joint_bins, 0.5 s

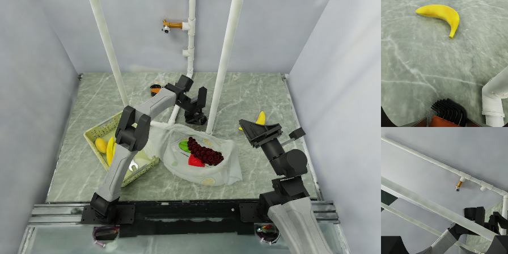R joints 12 20 22 11 -13 69, 222 -179 310, 88 42 22, 35 -28 -90, 41. L joints -31 142 121 -43 42 58, 428 -59 34, -8 -75 -66, -99 14 -4, 58. Camera -177 18 953, 52 -3 -86, -2 -100 3

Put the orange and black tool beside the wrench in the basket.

128 128 128 128 128 128 139 128 128 130 126 128 128 164
